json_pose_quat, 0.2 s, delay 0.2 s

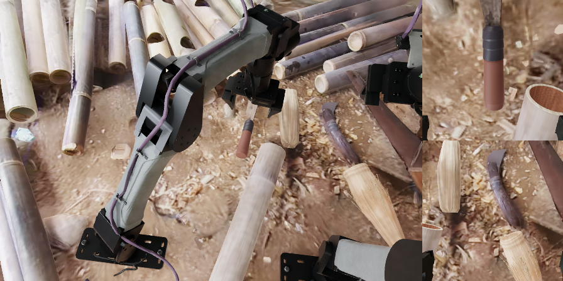R 279 -276 308, 49 -2 -87, -1 -100 2, 89. L 353 -35 136, 0 -1 -100, -17 -99 1, 89. Camera -104 18 705, 52 6 -85, 12 -99 1
{"right": {"position": [0.279, -0.276, 0.308], "rotation": [0.011, 0.967, -0.002, 0.256], "gripper": 0.089}, "left": {"position": [0.353, -0.035, 0.136], "rotation": [0.003, 0.996, -0.085, 0.000], "gripper": 0.089}}

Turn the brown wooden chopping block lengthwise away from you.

{"done": true}
